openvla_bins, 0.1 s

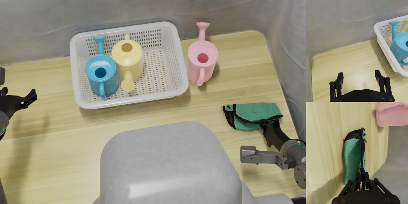R 335 66 1159, -24 -44 86, -11 -87 -48, 9. L -371 -28 1056, 7 -49 87, 100 7 -4, 72. Camera 1151, 0 -40 -92

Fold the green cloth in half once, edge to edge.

128 131 130 128 129 127 0 128 128 128 128 128 128 255
